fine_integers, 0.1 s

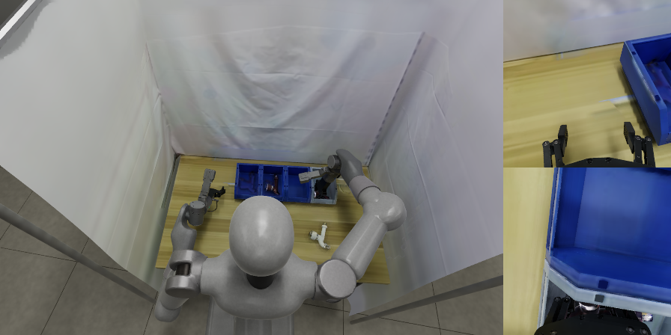R 500 -282 27, -9 17 -98, 97 23 -5, 32. L 458 218 89, 80 -12 -58, -15 -99 0, 70. Camera -190 33 1282, 55 1 -84, 7 -100 3
50043,-28180,2727,-18461,-23171,-1139,3229,45828,21777,8944,27294,-2024,13966,7040

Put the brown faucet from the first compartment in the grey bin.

49950,-28047,2705,-18452,-23156,-1124,4729,45828,21777,8945,27294,-2024,13966,7040
